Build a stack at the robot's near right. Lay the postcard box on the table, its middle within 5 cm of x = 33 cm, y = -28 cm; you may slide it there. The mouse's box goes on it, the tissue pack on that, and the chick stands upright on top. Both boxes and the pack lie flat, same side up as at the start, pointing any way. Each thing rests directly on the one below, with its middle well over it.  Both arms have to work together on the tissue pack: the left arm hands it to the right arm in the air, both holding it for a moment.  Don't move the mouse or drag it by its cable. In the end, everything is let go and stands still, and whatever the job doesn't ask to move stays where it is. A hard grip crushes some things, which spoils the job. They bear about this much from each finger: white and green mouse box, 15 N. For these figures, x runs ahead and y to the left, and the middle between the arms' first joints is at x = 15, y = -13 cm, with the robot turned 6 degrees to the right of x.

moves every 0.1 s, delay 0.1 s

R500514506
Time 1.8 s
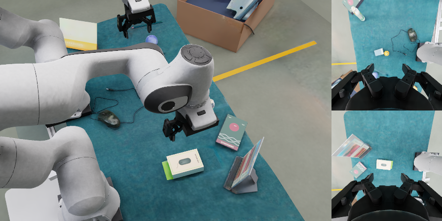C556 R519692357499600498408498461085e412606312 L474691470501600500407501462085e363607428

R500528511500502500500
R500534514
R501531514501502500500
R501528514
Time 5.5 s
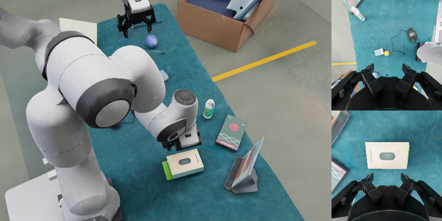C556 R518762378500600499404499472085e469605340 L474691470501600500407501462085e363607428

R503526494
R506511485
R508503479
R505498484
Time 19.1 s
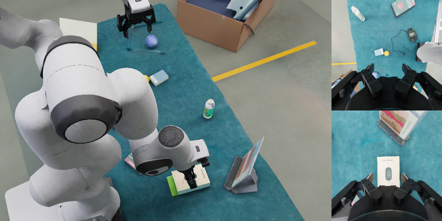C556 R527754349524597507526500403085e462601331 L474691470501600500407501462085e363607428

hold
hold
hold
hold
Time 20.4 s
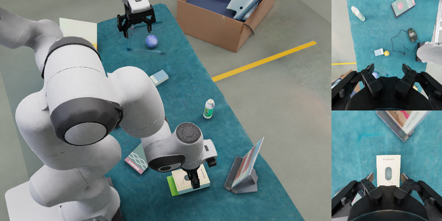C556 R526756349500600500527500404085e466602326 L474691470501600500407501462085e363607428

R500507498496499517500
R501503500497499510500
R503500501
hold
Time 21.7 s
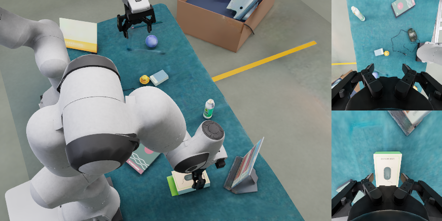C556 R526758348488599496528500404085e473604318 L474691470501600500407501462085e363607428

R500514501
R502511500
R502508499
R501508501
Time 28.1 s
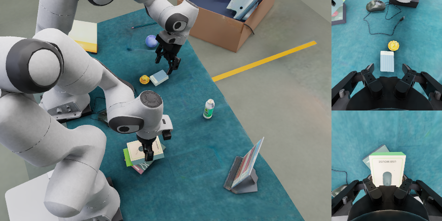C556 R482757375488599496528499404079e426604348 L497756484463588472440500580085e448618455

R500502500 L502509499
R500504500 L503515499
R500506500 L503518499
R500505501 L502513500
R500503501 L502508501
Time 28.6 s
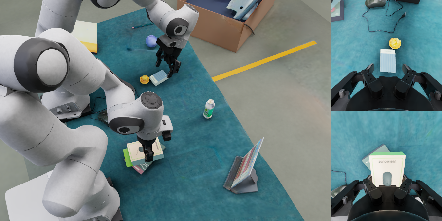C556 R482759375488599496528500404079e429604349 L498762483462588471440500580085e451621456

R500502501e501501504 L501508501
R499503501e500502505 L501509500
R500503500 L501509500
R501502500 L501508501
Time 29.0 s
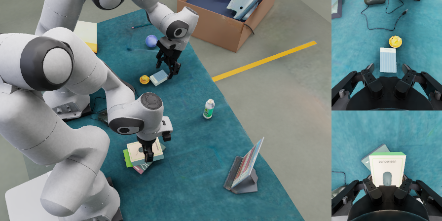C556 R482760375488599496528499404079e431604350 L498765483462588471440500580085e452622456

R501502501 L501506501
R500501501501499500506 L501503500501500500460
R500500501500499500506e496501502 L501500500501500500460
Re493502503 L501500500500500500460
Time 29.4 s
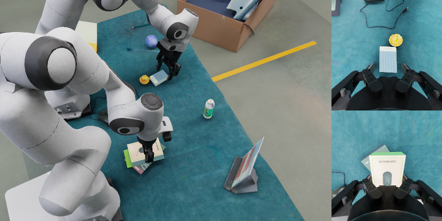C556 R482760375488599496529500404085e431604351 L498766483462588472440500580067e453623456

L500500501500500500460
L500500501500500500468
L500500500500500500478
L500500500500500500486
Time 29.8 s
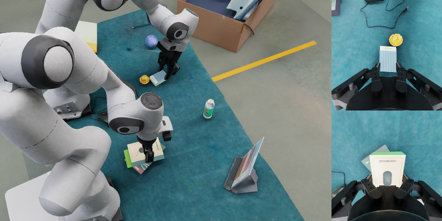C556 R482760375488599496529500404085e427605350 L498766483463588472440500580044e452622456

L500500500500500500486
L500500500500500500486
R500481499 L500484500
R500462500 L500467500
R501459505500506501500e419521480 L499456496500497500490
R501470508499512502500 L497460492500495500490
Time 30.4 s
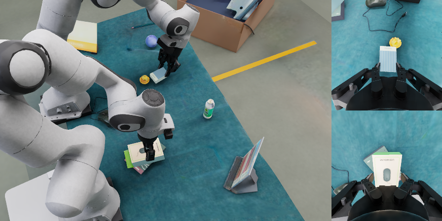C556 R482748376488599496523499403085e415607347 L498753482464588470438501578044e447618455

R506490501499511504500 L496477492501496501490
R511493505501512505500 L497488485501491501490
R507494510500515505500 L497494478500486500490
R507495510499517505500 L496495472499484499490
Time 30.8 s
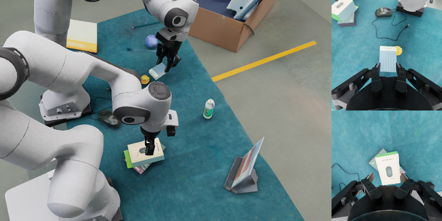C556 R485746378481598500502500400085e410609348 L497748475468588465426500568044e440612453

R509494509499517505500 L496495473501484499490
R509495509500517505500 L497495473501484499490
R508495510500517504500 L497496473500484499490
R508495510501517504500 L496496473500484499490
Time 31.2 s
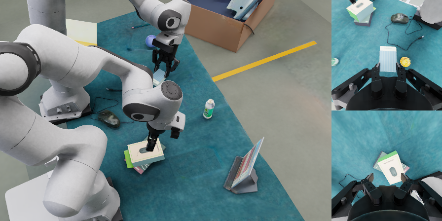C556 R489743382476597506476500403085e416608351 L496746464477588459412500548044e433608450

R508495510501517505500 L497496474500484500490
R508495510502517505500 L497496473500484500490
R509495510502517504500 L497496473500483499490
R508495510502517504500 L497496474501483499490
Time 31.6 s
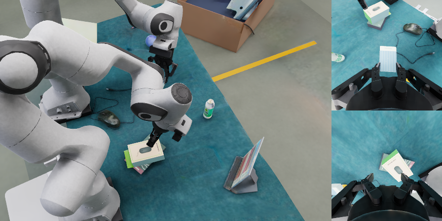C556 R493741386473595515451500413085e421607352 L494745453487588454403499526044e426604448

R508495510502517504500 L496496473501484499490
R509494511503518504500 L497496473500484499490
R509494510503518504500 L497496474500484499490
R508495510503517504500 L497495474500484499490
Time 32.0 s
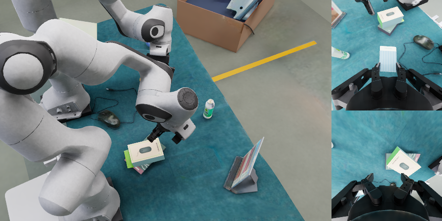C556 R496740389473593525432500426085e423606352 L493743443497588453400499505044e419602445

R509495511503517503500 L498495473501484500490
R509494510504517503500 L497496473500484500490
R509494510504517502500 L496496474500483499490
R506496515504517502500 L497496474500483499490
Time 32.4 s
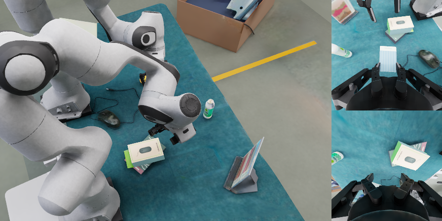C556 R500737393476590537416500446085e425606352 L492741433508588453402499481044e412600442

R503498520503517502500 L496496474501484499490
R499500515502509501500 L499497484501491500490
R496502513 L501498489501495499490
R495503514 L503498491500496500490
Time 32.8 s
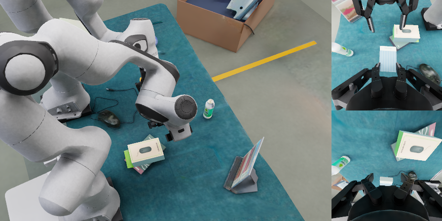C556 R500737400481588543409500459085e425606352 L492740424515589456406499466044e407599440

R494504517 L503499488500497500490
R495503514 L502499489500498500490
R496502510 L502499494500497499490
R497501509 L502500494
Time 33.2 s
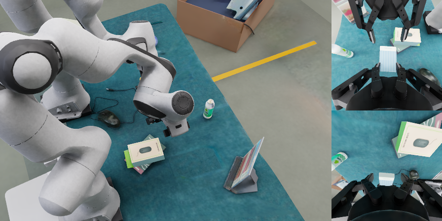C556 R498738404481588543409500459085e426605352 L492740421517588456407500463044e407599439

R497501509500501500500 L501500494
R497501508 L502500495500498500490
R497502507 L502499496
R497502507 L502500495
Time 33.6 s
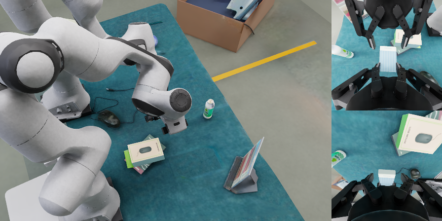C556 R497739407481588543409500460085e426605352 L493740419518588457408500461044e407599439

R499501505 L501500497
R500500503
hold
hold
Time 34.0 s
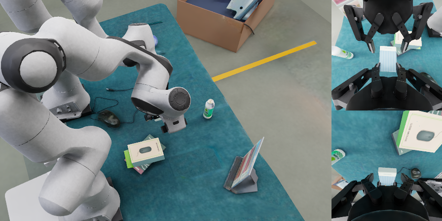C556 R497739408481588543408500460085e427605352 L493740418518588457408500461044e407599439

hold
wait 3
R500500499500500500460
R500499499500500500460
R500499499500500500460
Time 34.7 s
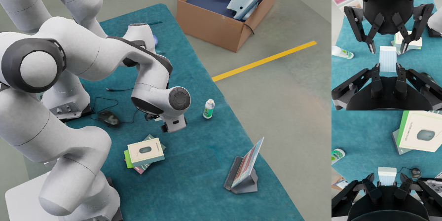C556 R497739408481588543408500460073e427605352 L493740418518588457408500461044e407599439

R499499499500500500460
R499500499500500500466
R499500499500500500475
R500500500500500500484
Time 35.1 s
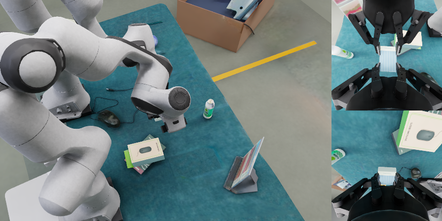C556 R497739408481588543408500460046e427605352 L493740418518588457408500461044e407599439

R500500500500500500484
R500500500500500500484
hold
L500499500500499500540
L500499500500499500540
R503500485500497500490 L495496513500499500539
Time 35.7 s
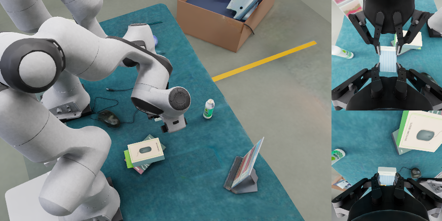C556 R497739408481588543408500460046e427605352 L493740418518588457408500460055e405599439

R506500471500493500490 L488495527501500500530
R505500474500495501490 L488496525500500501521
R499500484500492501490 L489498524502501502512
R493501488500486500490 L491502527505501503500
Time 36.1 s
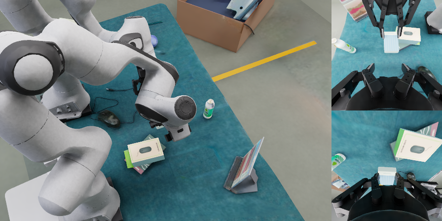C556 R497740398476588540414500448046e427605351 L489738428517590459408500461085e400598441

R494500487500488500490 L489502531505500503500
R496500484501489500490 L489503530506500503500
R494501484500486500490 L489505530508500504500
R494501485500488500490 L491506530508500504500
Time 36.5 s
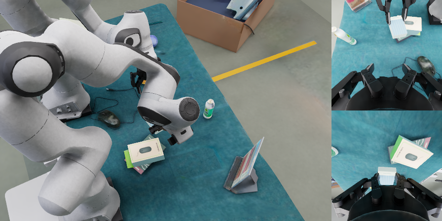C556 R495740393469588535424500435046e428604351 L486739440514593467408500460085e399598441

R496500485500488500490 L490506530508500504500
R494501484500486500490 L490507532509500504500
R495500485500488501490 L491507530509500504500
R495500486500489500490 L491507530508500504500
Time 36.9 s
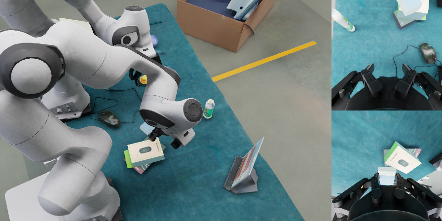C556 R492740386463588528439500421046e429604351 L482742454509597479408500461085e399598441

R494501484500487500490 L491507531509500504500
R494501485500488500490 L491507530508500504500
R495500485500488500490 L490509529508500504500
R496500486500488500490 L492509527508500504500
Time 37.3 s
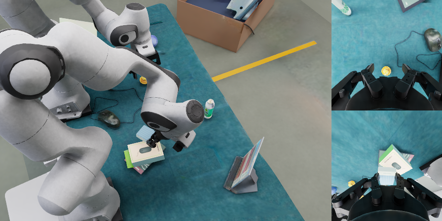C556 R490741380458588521455500411046e429604350 L478744465504599490408500461085e402599442

R495501487500489500490 L492509527508500504500
R498500491500493500490 L495506518505500502500
R499504493500495500490 L497509510503500501500
R499507494500495500490 L497512506
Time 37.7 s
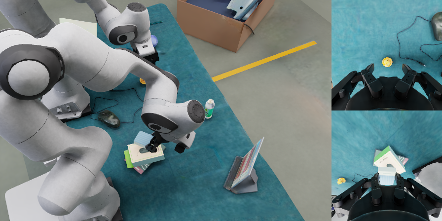C556 R488742376456588516464500407046e430604350 L476747472502600497408500461085e406599444

R498509495500496500490 L497513507502500502500
R500508496500497500490 L499510507
R500506497500497500490 L499507506
R500505497 L499508504501500500500
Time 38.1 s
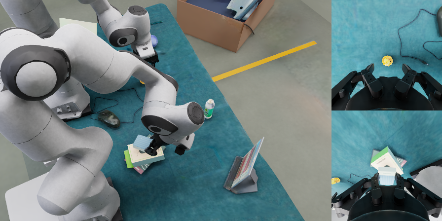C556 R487744374455588514468499405046e433603350 L476751474500600498408500461085e410600446

R500505497500498500490 L498508504
R500505497500497500490 L498508504502500501500
R500505498 L497507504
R502502499 L499504503
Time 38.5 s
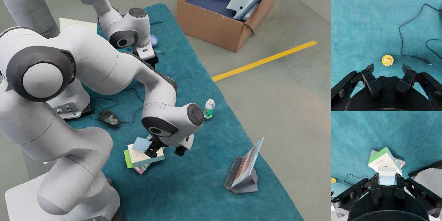C556 R487746373455588513471499404046e435603349 L475753475500600500408500461085e412600447

L499502501
hold
hold
hold
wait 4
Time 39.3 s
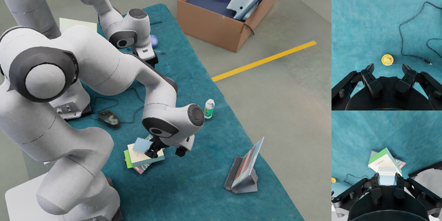C556 R487746373455588513471499404046e437602349 L475753476500600500408500461085e415601448

hold
R501503499 L501510499
R501506499 L502518498
R501506498 L502521497
R501503499 L503510499
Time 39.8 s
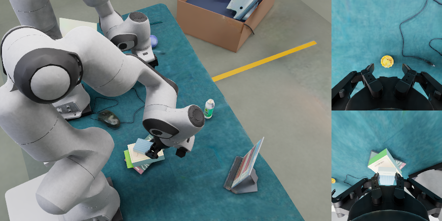C556 R488748373455588513471500404046e439602348 L475760475499600500408499461085e419602450

R500502499 L502505500
R500503500 L500507500
R500503500 L499511500
R500503499 L501509501
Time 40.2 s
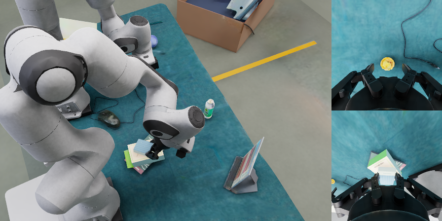C556 R488748373455588513471500404046e441602347 L475763475500600500408500461085e423604452

R499502500 L501506501
R499503500 L501506500
R500503499 L500508500
R500502499 L501506501
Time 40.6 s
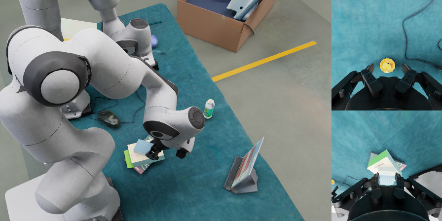C556 R488749373455588513471500404046e443601347 L476766475500600500408500461085e427605454

R500501499500499500529 L501502501500499500460
R499500500500499500529 L500499500500499500460
R500500500500500500528e496501504 L499499500500500500460
R500500500500501500520e496501504 L499499500500500500460
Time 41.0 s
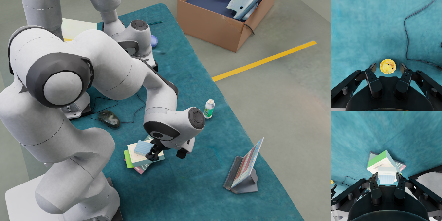C556 R488750373455588513471500404068e443601347 L476766475500600500408500461058e428606455

R500499500500500500511 L500499500500500500463
L500499500500500500473
L500499500500500500481
L499500500500500500482
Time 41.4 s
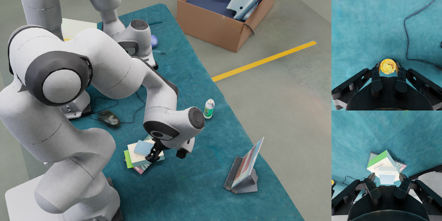C556 R488749373455588513472500404075e443602347 L476766475500600500408500460044e428606455

L500499500500500500482
hold
hold
hold
hold
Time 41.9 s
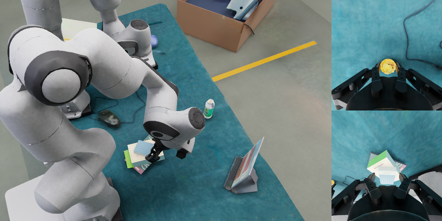C556 R488749373455588513472500404075e442602348 L476766475500600500408500460044e425605453

R503494499 L500486499
R506488498 L500471498
R507485498 L500463497
R507484497 L499470487
R508484494500501499500 L500479477
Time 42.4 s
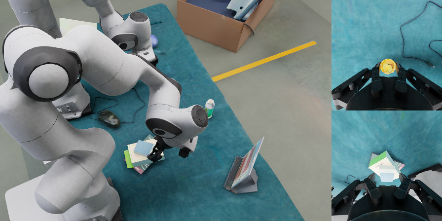C556 R490744372455588513471500404075e436603350 L476754473500600500408500461044e414601447

R510482493 L501479470
R505489496 L500484482
R505493493499501499500 L500492481
R508493488499503498500 L501498473
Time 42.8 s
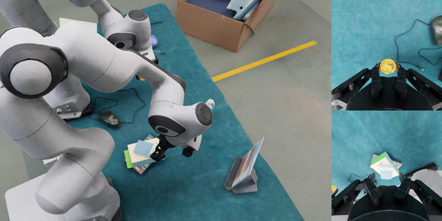C556 R493740370456589514470500405075e430604352 L476747464500600500408500461044e404599440

R510490484499504497500 L503496461
R505492490 L502495475
R505494489499502498500 L500496479
R507494486498503497500 L501497474
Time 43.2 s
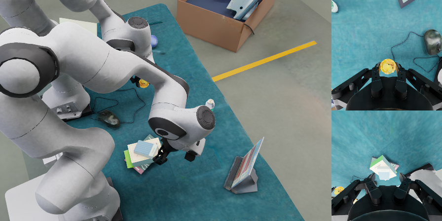C556 R497736365460590515466500406075e427606354 L477746452500600500408500461044e401599437

R509492482498503497500 L502495461
R504495489 L501496474
R506495490499502499500 L501497478
R508493486499503497500 L502497474
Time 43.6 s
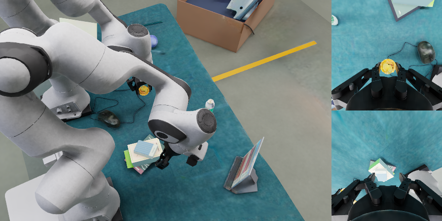C556 R499734360463592514463500407075e424607355 L478745440500600500408500461044e398599435

R510491482499504496500 L503495462
R505495488499502498500 L502496475
R505496489499502499500 L501496479
R508493487498503498500 L501496473
